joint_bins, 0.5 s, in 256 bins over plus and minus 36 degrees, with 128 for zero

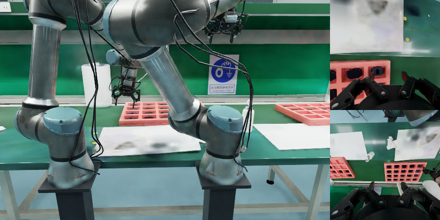R joints 45 -127 110 -94 -71 -41, 368 -322 435, 48 -2 -88, 1 100 -2, 87. L joints 58 -75 110 -119 -81 -35, 523 137 92, 1 19 -98, -4 98 19, 88. Camera -734 -36 503, 95 -3 -33, -4 -100 0

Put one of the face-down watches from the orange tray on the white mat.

128 128 128 128 128 128 254 128 134 126 124 127 127 255
